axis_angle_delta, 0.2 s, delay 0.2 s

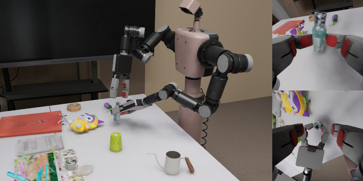R 460 -108 175, 20 22 -95, -81 -52 -29, 106. L 489 -91 72, 45 -73 -51, -89 -35 -28, 9. Camera 995 1675 895, -32 -88 -34, -94 34 0

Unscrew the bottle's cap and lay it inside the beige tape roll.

right position: 0.6 0.6 -1.6; rotation: 0.07 0.45 -0.89 0.2; gripper: 4.7
left position: 0.0 0.0 0.0; gripper: 0.0
